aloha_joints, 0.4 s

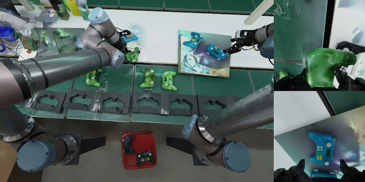R joints 51 -72 106 -133 -66 -90, 614 -581 132, 37 24 -90, -78 61 -16, 88. L joints 53 -66 102 -139 -107 52, 550 59 101, -1 -36 -93, 100 0 -1, 72. Camera 85 0 757, 33 0 -94, 0 -100 0
[0.926, -1.147, 1.785, -2.432, -1.860, 0.905, 0.82, 0.896, -1.252, 1.850, -2.320, -1.153, -1.571, 1.00]

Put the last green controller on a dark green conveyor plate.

[0.900, -1.366, 2.171, -2.602, -1.863, 0.927, 0.36, 0.896, -1.252, 1.850, -2.320, -1.153, -1.571, 1.00]
